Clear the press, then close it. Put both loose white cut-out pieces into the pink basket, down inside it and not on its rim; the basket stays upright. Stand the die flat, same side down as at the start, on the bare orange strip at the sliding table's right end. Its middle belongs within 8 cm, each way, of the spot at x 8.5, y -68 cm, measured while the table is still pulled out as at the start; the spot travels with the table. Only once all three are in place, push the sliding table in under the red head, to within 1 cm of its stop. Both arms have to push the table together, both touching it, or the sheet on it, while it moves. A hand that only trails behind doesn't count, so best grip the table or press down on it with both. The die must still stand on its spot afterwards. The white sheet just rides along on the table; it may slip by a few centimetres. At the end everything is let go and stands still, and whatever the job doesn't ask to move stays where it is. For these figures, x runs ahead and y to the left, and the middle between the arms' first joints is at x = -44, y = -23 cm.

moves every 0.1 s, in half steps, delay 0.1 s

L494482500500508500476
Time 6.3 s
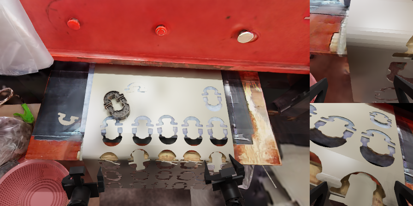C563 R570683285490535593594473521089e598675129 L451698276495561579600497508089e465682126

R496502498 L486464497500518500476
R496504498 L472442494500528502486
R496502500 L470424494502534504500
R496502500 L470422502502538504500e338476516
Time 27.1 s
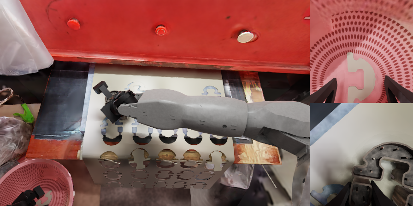C563 R469678329464588530566501575026e594617292 L394750249531590530569500428064e360610176

R493450514506500502474
R495474510504500502474
R496486504
R496486504
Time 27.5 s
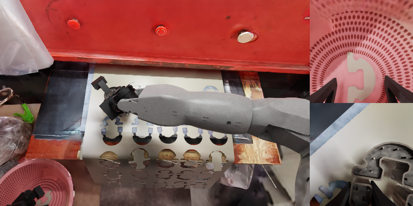C563 R468673330464588531566501575026e594614292 L394750249531590530569500428064e360610176

R496484506
R496486506
R496486506
R496488504
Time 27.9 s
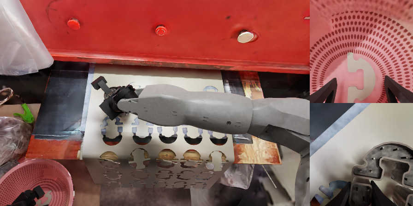C563 R468672330463588531566501575026e594614292 L394750249531590530569500428064e360610176

R498494502
hold
hold
hold
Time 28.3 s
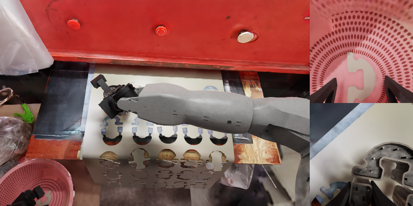C563 R468671331463587532566501575026e595614292 L394750249531590530569500428064e360609176

R520502497500502500490 L500478500
R540502499500504500490 L500456500
R556502500500506500490 L498434500
R562504507500508498490 L492422501
R550504502 L492428503
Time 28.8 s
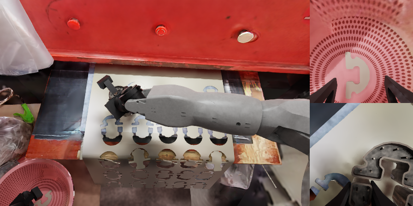C563 R475670331463587533568501573026e600613291 L395743248531590529569499428064e359604175

R542504499498504500490 L494426504500506498500
R540504497 L496424504500510494500
R544504497500504500490 L498418504501512492500
R534504501 L494440506500508496500
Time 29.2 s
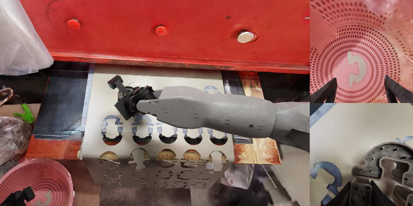C563 R482670330464587534570501572026e607613289 L395730247535590527566497425064e359592173

R534506501500504498490 L494440506500508496500
R536506499500504500490 L502430504500510494500
R542504495498504500490 L506418502501512492500
R536506501 L493438508502508496500
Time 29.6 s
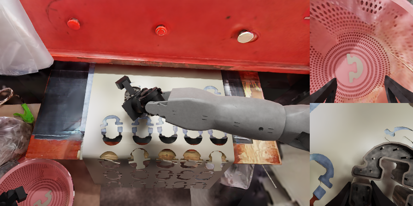C563 R488670330464587535571501570026e613613287 L395718247540588524561494421064e359583172

R538506503500504498490 L492440505502508496500
R538506499500504498490 L502432502501512492500e510444501
R543506493 L502420502501514492500e512434499
R534506499498504500490 L492440503500508498500
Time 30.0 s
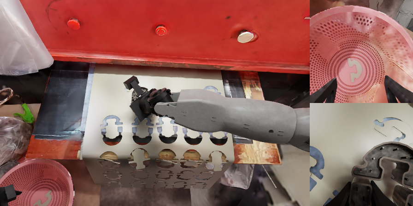C563 R495670330465587536573501568026e618612284 L395705250546586523554493416064e361573170

R536506501500506500490 L495450486496508496500
R538506499 L504436496499510492500
R541506493498504498490 L506420500501512492500
R534506499 L493438510502508498500
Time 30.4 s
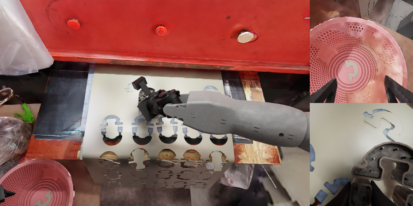C563 R501670330466586537575501566026e624612281 L395694247551584517548489413064e363564169

R536506501 L501440516502510496500
R540504499500502500490 L517436519501514490500
R546504495498504500490 L522428522501516488500
R562504501500508498490 L525434536501516490500
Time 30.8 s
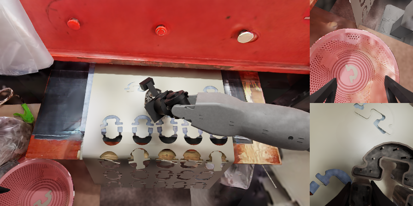C563 R508670330467587537576501565026e629611278 L397682250557581513540487409064e364559168

R568506501500508498490 L533446543501516490500
R570504497500508500490 L544464551501516490500
R572506497498508500490 L548478554501514490500
R572504497498508500490 L550490554501512490500
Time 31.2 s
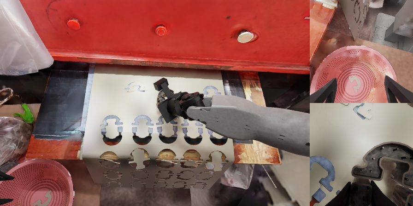C563 R519670330469587539579501561026e638611272 L404672258563577507528485405064e363562170

R572506497498506498490e550508454 L552496554499512490500
R572506497500506498490e548510453 L552500554499514490500
R573508495498508500490 L554500556501512490500
R573510493498508500490 L554502554499512490500
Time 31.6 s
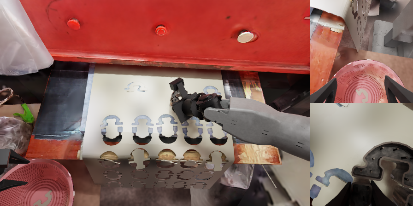C563 R532670330471587541582500558026e647611264 L413669270567574502519485403064e360577175

R571504495498508500490 L550502550499512490500
R546504497 L535502537501508492500
R546506497498504498490 L539500539500506496500
R552506496500504498490 L539498541
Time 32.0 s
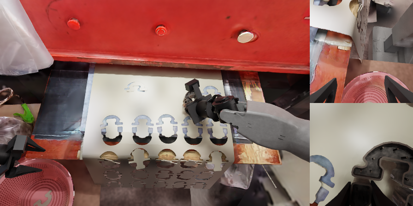C563 R544670330473587542584501554026e654610256 L421671278571571496512483402064e358595181

R541506493 L533492543504502500500
R552508498498506498490 L543492541504502500500
R556508496498506500490 L541494545502502506500
R565506493498506500490e532504450 L554488562504502506500
